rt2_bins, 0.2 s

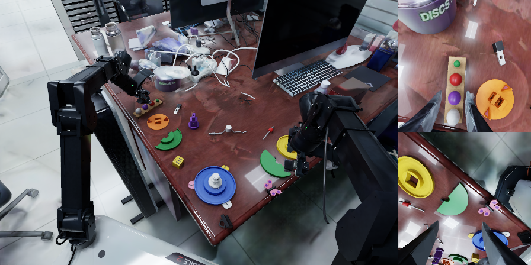R 392 -185 117, 12 7 -99, -99 -5 -13, 66. L 532 408 59, 44 -19 -88, -39 -92 0, 39. Camera -43 -61 654, 61 24 -75, 36 -93 0

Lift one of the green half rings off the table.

0 139 137 111 122 145 85 60 128 128 128 128 128 128 144
